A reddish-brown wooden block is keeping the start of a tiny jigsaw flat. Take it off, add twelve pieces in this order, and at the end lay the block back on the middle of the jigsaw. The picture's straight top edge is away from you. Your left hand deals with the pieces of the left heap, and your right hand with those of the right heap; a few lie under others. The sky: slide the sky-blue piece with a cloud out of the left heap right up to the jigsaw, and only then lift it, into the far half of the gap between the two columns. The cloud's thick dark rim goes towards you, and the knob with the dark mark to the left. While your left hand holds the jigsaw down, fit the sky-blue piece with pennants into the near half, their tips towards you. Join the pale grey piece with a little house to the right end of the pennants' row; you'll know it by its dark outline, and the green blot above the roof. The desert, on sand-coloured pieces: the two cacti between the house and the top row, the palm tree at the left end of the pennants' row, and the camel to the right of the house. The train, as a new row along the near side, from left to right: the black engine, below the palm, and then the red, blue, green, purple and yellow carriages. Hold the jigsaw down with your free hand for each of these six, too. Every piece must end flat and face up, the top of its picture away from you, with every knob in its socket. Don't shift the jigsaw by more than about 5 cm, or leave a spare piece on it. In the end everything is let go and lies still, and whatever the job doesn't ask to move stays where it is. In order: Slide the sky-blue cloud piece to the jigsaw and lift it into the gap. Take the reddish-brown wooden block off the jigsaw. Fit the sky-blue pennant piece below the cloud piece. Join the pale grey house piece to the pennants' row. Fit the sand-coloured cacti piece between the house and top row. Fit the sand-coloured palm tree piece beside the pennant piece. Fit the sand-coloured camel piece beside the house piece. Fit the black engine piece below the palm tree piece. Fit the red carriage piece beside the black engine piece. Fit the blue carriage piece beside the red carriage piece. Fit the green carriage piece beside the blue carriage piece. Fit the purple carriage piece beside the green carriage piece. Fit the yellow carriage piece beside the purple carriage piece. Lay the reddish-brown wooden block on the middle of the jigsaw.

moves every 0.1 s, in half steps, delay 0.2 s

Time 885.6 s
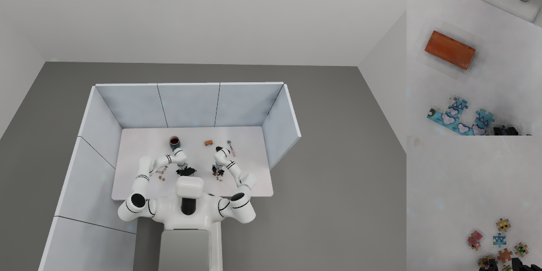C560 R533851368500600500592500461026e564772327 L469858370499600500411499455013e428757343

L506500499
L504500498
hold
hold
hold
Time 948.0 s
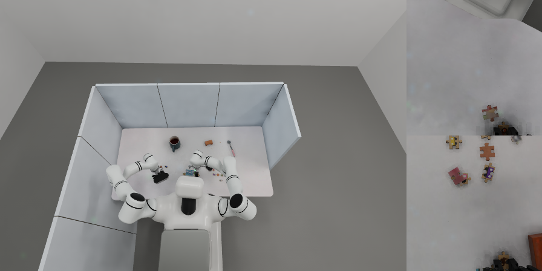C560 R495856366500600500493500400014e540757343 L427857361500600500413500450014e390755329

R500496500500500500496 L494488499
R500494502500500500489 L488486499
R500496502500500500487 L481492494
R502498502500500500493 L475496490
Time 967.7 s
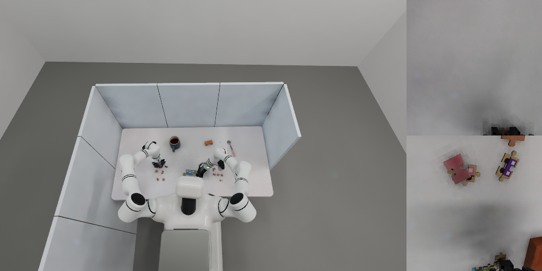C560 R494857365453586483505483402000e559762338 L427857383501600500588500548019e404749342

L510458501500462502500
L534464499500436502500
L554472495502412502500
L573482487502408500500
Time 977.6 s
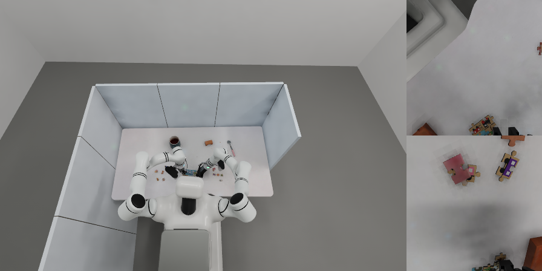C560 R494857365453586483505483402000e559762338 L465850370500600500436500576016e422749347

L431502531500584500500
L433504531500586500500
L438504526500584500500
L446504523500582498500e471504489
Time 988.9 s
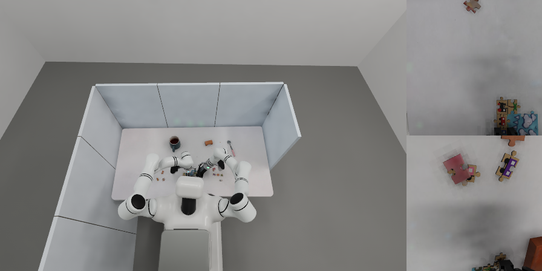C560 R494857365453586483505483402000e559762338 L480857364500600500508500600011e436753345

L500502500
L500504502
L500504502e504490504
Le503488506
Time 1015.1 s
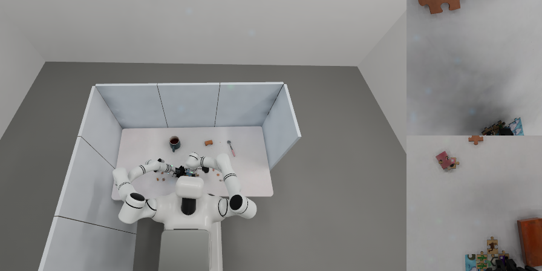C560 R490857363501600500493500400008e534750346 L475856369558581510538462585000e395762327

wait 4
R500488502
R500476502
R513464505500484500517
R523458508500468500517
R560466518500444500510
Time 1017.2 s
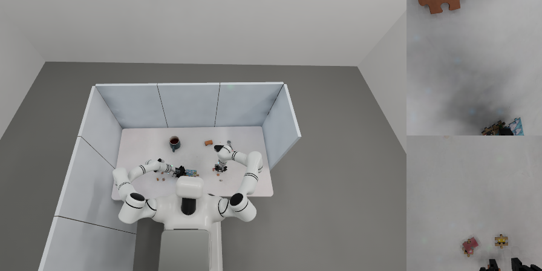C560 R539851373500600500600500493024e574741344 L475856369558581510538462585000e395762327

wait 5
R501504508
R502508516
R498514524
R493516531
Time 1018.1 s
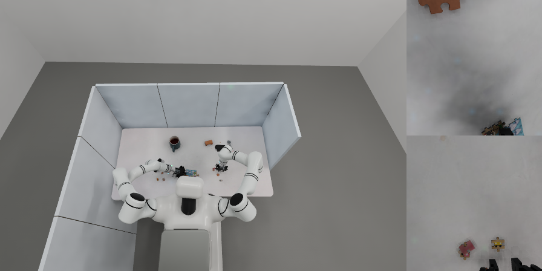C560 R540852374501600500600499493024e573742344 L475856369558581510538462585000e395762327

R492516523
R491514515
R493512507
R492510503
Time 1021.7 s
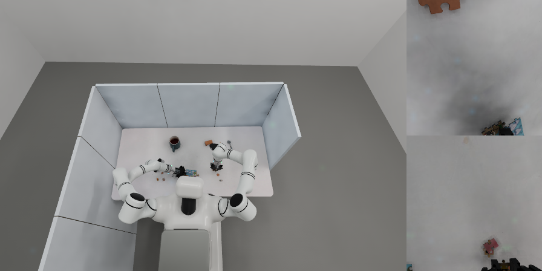C560 R522848371500600500600500491019e562742347 L475856369558581510538462585000e395762327

R388510445e424534502
R400512448
R409508455
R443504473500498500500
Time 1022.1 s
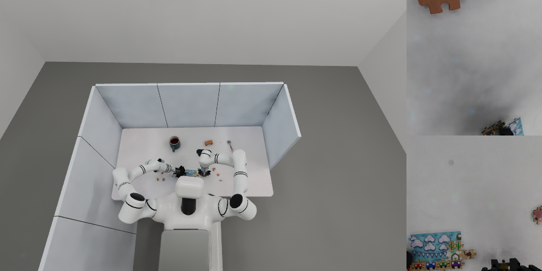C560 R504850361500600500600500492019e552745348 L475856369558581510538462585000e395762327

R468502483
R492500497
R496498498
hold
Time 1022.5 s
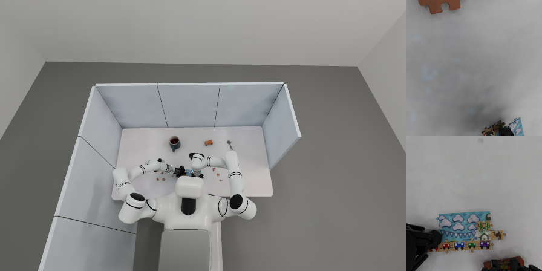C560 R496851357500600500600500492019e544747348 L475856369558581510538462585000e395762327

hold
R499502510
R500506518
R498512524500498502500
R497514526
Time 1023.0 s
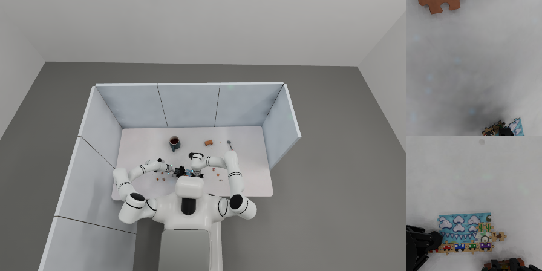C560 R496852360501600500600499493019e543748348 L475856369558581510538462585000e395762327

R500514520
R499514510498500500500
R496512502
R496510498
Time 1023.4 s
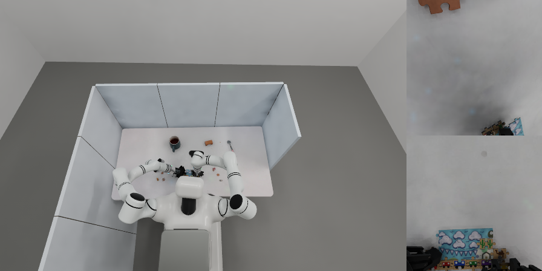C560 R497854364500600500600500494019e542749347 L475856369558581510538462585000e395762327

R496506498
R500506498
R500504498
R500504498
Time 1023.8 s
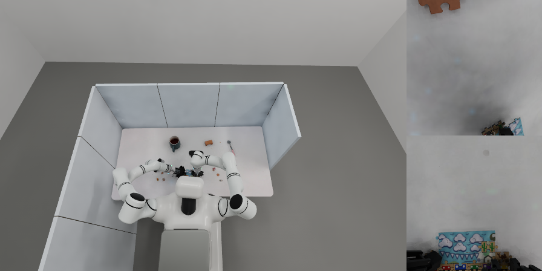C560 R496856364500600500600500494019e541750347 L475856369558581510538462585000e395762327

hold
hold
hold
hold
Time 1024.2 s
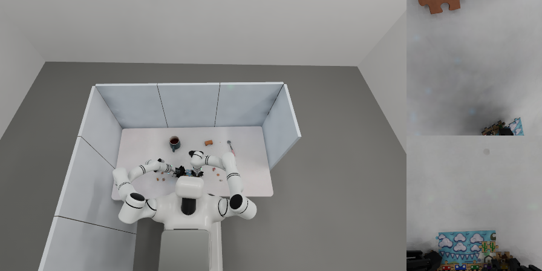C560 R496856364500600500600500494019e541750347 L475856369558581510538462585000e395762327

hold
hold
hold
hold
hold
R500500498
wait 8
R500500500500500500514
hold
R500500500500500500496
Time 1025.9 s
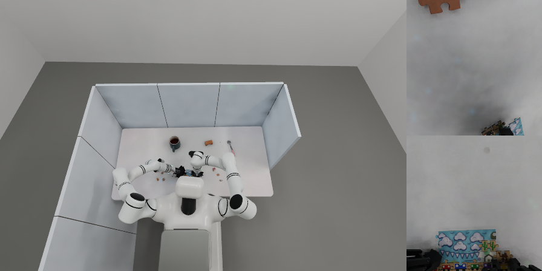C560 R496856364500600500600500494023e541750347 L475856369558581510538462585000e395762327

R500500500500500500489
R500500500500500500493
hold
hold
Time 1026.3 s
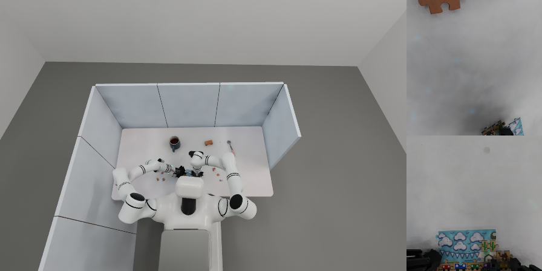C560 R496856364500600500600500494020e541750347 L475856369558581510538462585000e395762327

hold
R500496500
R500494500
R502496500500500500492
R502498500500500500492
R500502500500500500495
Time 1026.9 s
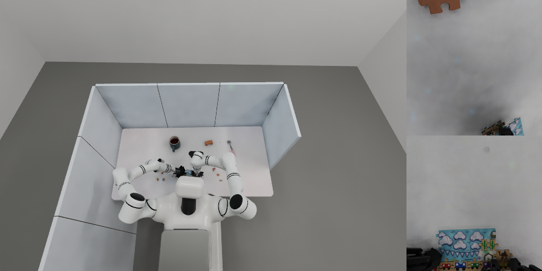C560 R496856363500600500600500494018e541750347 L475856369558581510538462585000e395762327

R500506502
R500506500
R500504498
R500504500
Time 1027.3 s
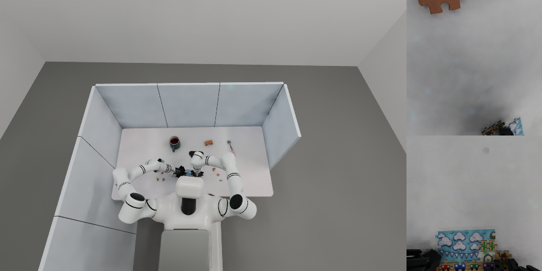C560 R496856364500600500600500494013e541750347 L475856369558581510538462585000e395762327

hold
hold
hold
hold
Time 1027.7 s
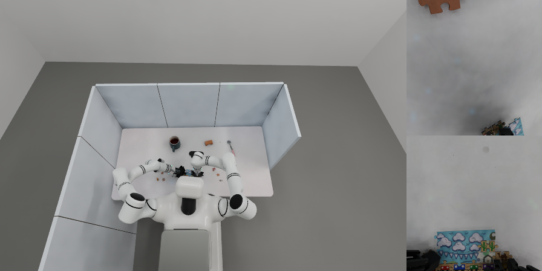C560 R496857364500600500600500494013e541750347 L475856369558581510538462585000e394761328

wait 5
R500486500 L498480500
R500470500 L500460500
R498456500502520500536 L486436501501502508540
R496448498502538500536 L470422497500502516540
R491452489502568500524 L423422498499504532540
R488458481500596498506 L384428489496504545520
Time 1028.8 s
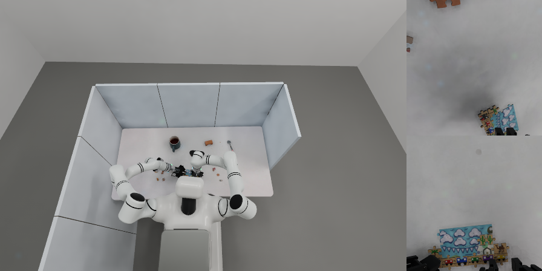C560 R495850362499600500598500480043e542747348 L473845368554584509538466586029e391751331

R483474474500598498500 L356446488497504549507
R481488472502600500500 L348460485497502547500e475430494
R481496468500598500500e495530486 L360482482495500547500e490458497
R483498472500598500500e494536484 L380496482492500545500
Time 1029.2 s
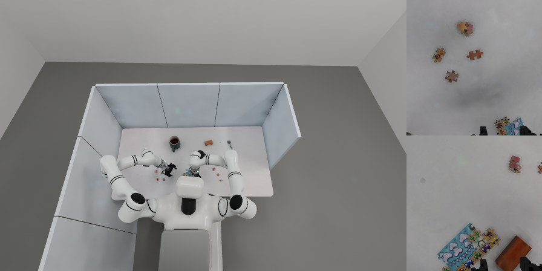C560 R492844357500600501555500417049e542747348 L446835364524597504547485587049e387734335

R492502479500568500500 L429500489495502531500
R495500486498534500500 L468496499500502518500
R500500496500516500500 L492498499499502508500
hold
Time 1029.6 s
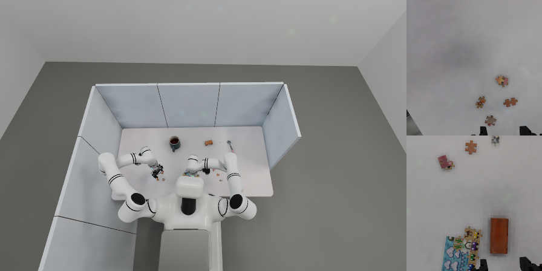C560 R490844353500600500506500400049e541751346 L428835361500600500548499587049e387729336

L504500498
L504498498
L504498498
hold
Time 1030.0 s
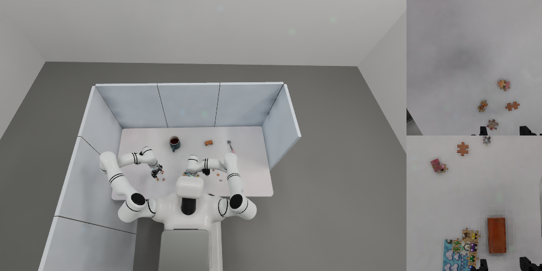C560 R490844353500600500504500400049e542752346 L429834361499600500549500587049e388729337

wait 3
R508508501
R516516500
R526524501
R532530503
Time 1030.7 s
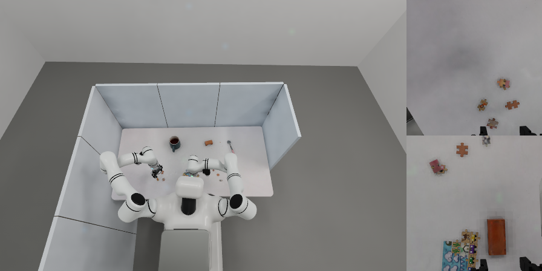C560 R491845352500600500504500400049e543752346 L429834361500600500550500587049e388729337

R526530503
R516528502
R508524501
R502520500
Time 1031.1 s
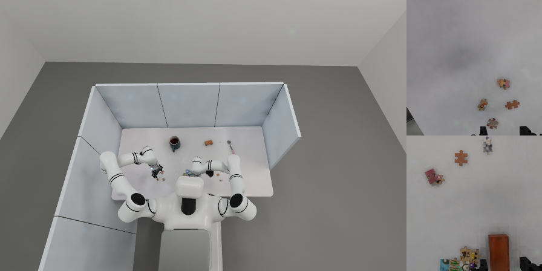C560 R496851353500600501504501400049e547755345 L429834361500600500550500587049e388729337

R498514500
R498512500
R498508500
R498504498e496492504
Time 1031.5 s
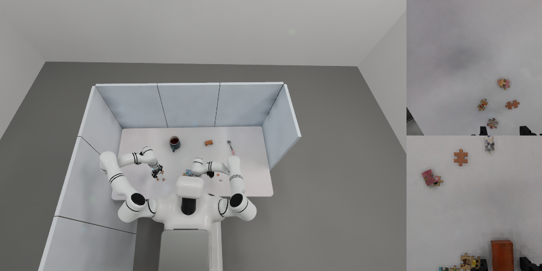C560 R497855353500600501504500400049e547756344 L429834361500600500550500587049e388729337

R498502500500500500473e497490506
R498498504500500500473
R498498504500500500483
R500500504500500500494
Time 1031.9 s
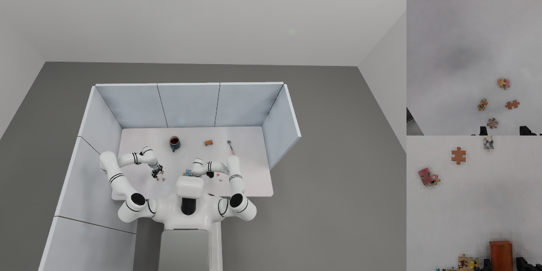C560 R497855352500600500504500400028e546756344 L429834361500600500550500587049e388729337

R500500502500500500494
R500500500500500500494
R498500500500500500504
hold
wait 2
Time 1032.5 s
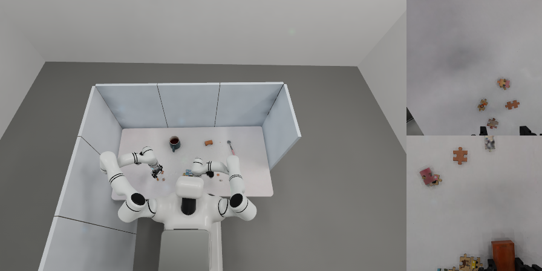C560 R497855353500600500504500400028e546755344 L429834361500600500550500587049e388729337

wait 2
R500486500
R500472500
R493460511
R486456519500504500500
R460464542500508500500
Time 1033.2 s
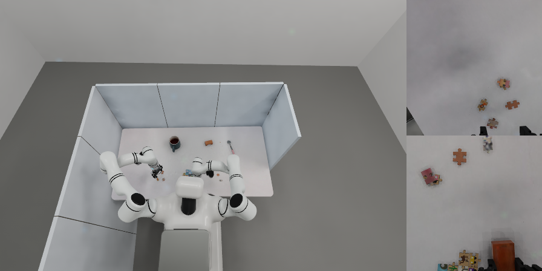C560 R495849353500600500504500400028e543753346 L429834361500600500550500587049e388729337

R442474562502512500500
R428488561502510500500
R429500555500510500500
R451502531500508500500
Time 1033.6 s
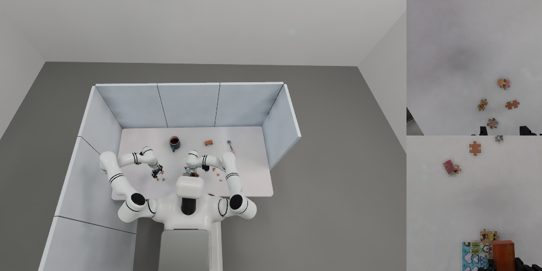C560 R486845365500600500496500400028e535749346 L429834361500600500550500587049e388729337

R471500511
R486500503
R494500501
hold
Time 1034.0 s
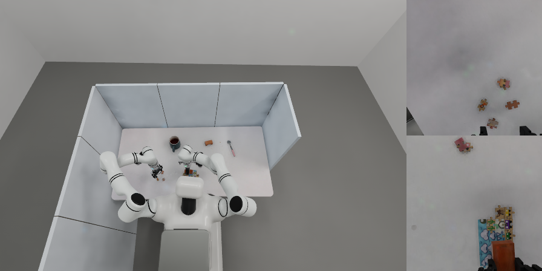C560 R479846370501600500493501400028e523747344 L429834361500600500550500587049e388729337

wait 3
R506506497
R512512499
R522520502
R526524501500502500500
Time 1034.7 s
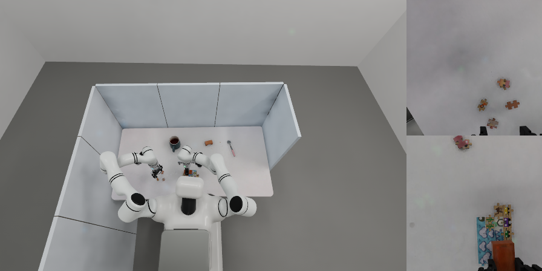C560 R479847369500600500493500400028e524748343 L429834361500600500550500587049e388729337

R522524500
R516524502
R508520501
R504516500
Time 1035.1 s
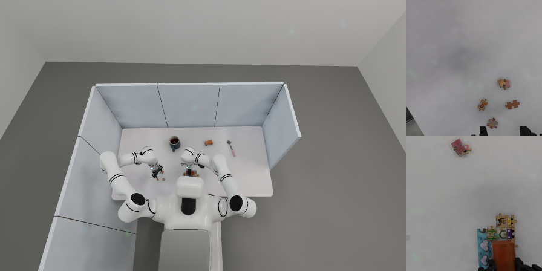C560 R483851369500600500492500400028e526750343 L429834361500600500550500587049e388729337

R502512500
R502510500e498494502
R502508498e498490504
hold
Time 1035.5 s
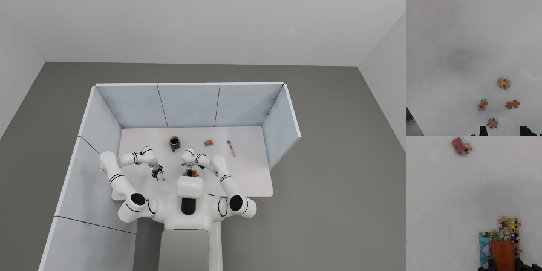C560 R484855368500600500492500400028e526751343 L429834361500600500550500587049e388729337

R498498504
R500498504
R500500504500502500518
R500500502500502500518
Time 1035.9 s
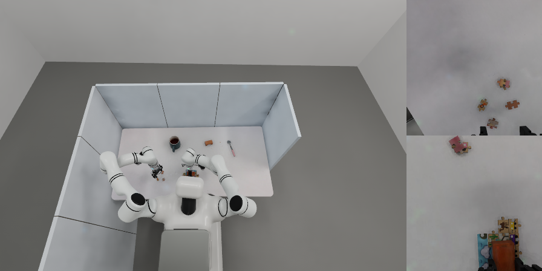C560 R484855368500600500492500400028e525750343 L429834361500600500550500587049e388729337

R500500500500500500512
hold
hold
hold
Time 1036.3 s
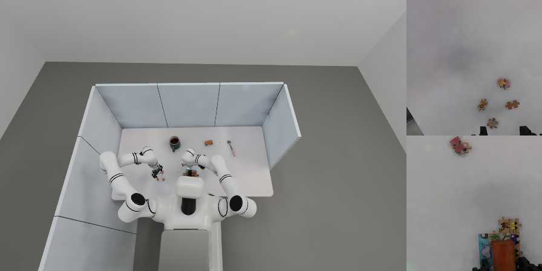C560 R484854369500600500492500400045e526750343 L429834361500600500550500587049e388729337

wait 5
R500480500
R500460500
R512438503
R524426502
R562426498
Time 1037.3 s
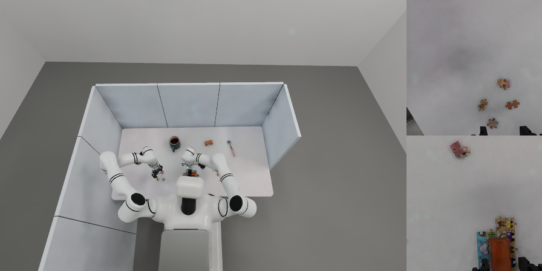C560 R484847368500600499492500400045e531747346 L429834361500600500550500587049e388729337

R596432495
R624452494
R632468493
R636490489
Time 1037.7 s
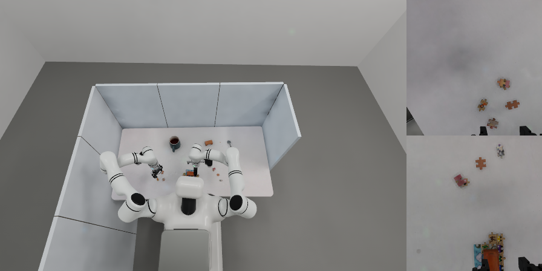C560 R499834365499600500493500400045e549740350 L429834361500600500550500587049e388729337

R635504487
R619510488e606508455
R603510490e590510453
R567508491
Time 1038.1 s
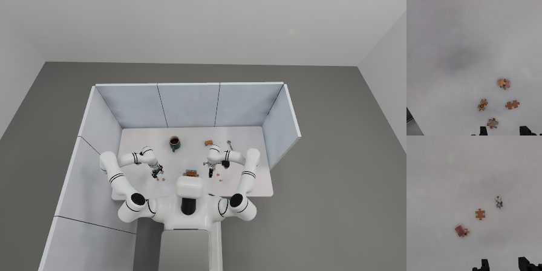C560 R525833362500600500493500400045e571738346 L429834361500600500550500587049e388729337

R538504496
R510500501
R504498502
hold
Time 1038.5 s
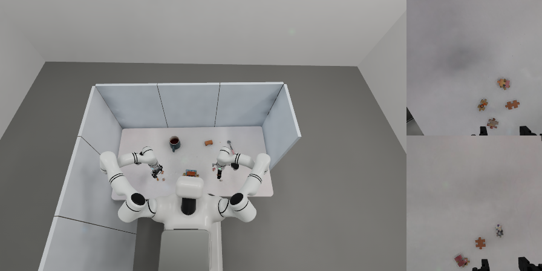C560 R534834361500600499492499400045e581738341 L429834361500600500550500587049e388729337

hold
hold
hold
hold
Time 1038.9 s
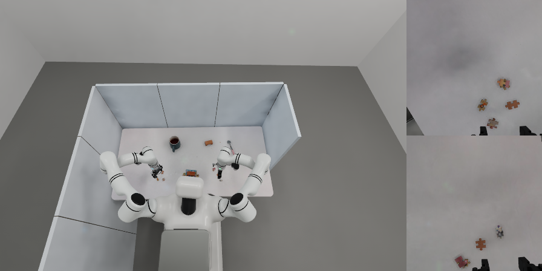C560 R534834361500600500492500400045e581738340 L429834361500600500550500587049e388729337

hold
hold
hold
hold
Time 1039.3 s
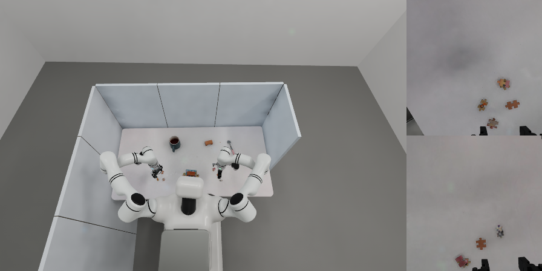C560 R534834361500600500492500400045e581738340 L429834361500600500550500587049e388729337

hold
hold
hold
hold
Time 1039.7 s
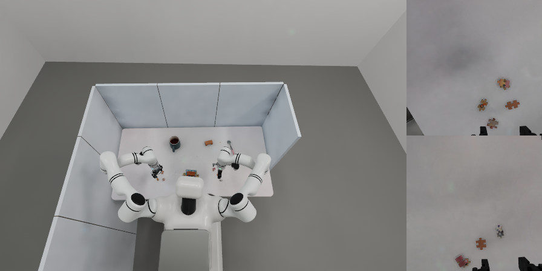C560 R534834361500600500492500400045e581738340 L429834361500600500550500587049e388729337

done
